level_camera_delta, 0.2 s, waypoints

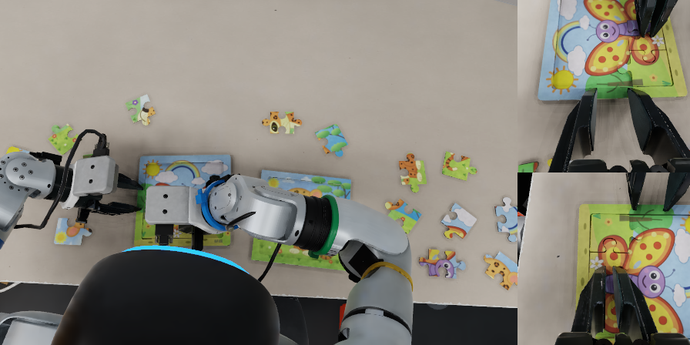R -115 655 133, -58 81 -1, -2 0 100, 7. L -192 657 174, 75 67 0, 0 -1 -100, 29. Camera 672, 0 95 31, 100 0 0

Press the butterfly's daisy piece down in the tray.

R490496499500500499499 L497507496496499502501
